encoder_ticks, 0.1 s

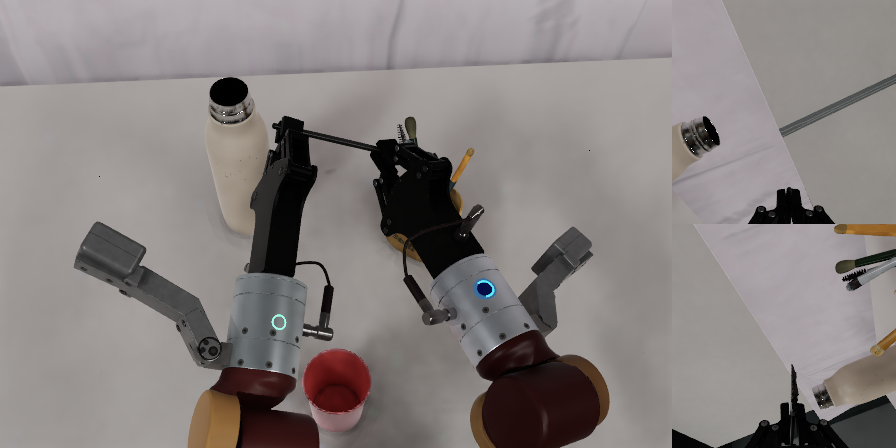R joints 18 10 -30 -98 128 -16 -12, 589 -22 230, 94 35 0, -15 40 -90, 5. L joints -13 6 23 -99 -72 -13 12, 593 60 267, 97 -18 19, -25 -38 89, 4. Camera 168 60 782, 53 -5 -85, -9 -100 0
2253,2159,1709,930,3506,1865,1906,5,1900,2116,2314,916,1232,1905,2180,4

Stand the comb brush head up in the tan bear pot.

2251,2155,1712,932,3505,1868,1906,0,1896,2132,2326,915,1222,1899,2182,25
